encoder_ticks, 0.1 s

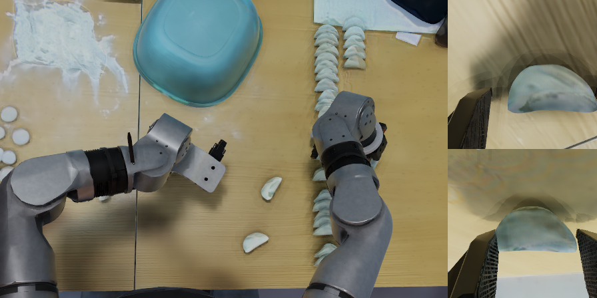R joints -69 -42 91 54 -5 44 75, 262 -344 19, -29 -50 -81, 87 -49 -1, 40. L joints -83 23 -88 8 -5 44 -66, 259 3 15, -3 -2 -100, -87 50 2, 56. Camera 135 4 865, 17 -10 -98, 0 -99 10
1263,1565,3080,2658,1992,2553,2904,40,1107,2307,1042,2143,1994,2548,1299,56

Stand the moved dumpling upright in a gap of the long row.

1237,1508,3091,2561,1985,2592,2936,39,1076,2331,1058,2095,1984,2579,1272,57
